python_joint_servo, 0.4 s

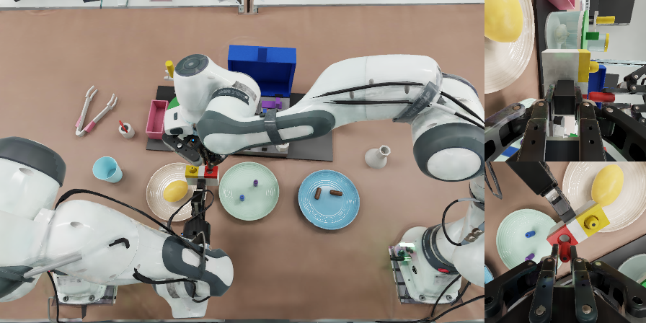R joints 40 39 35 -81 -11 110 -67, 232 130 181, -22 0 -97, 59 80 -14, 15. L joints -84 18 -19 -147 77 96 104, 167 159 123, 96 0 -27, 27 0 96, 22. Camera -81 26 1034, 34 1 -94, 0 -100 -1
right.servo_j([0.692, 0.688, 0.619, -1.407, -0.188, 1.920, -1.175])
right.gripper.move(0.015)
left.servo_j([-1.465, 0.313, -0.339, -2.573, 1.342, 1.675, 1.813])
left.gripper.move(0.022)

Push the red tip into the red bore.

right.servo_j([0.694, 0.697, 0.622, -1.423, -0.185, 1.941, -1.177])
right.gripper.move(0.000)
left.gripper.move(0.000)
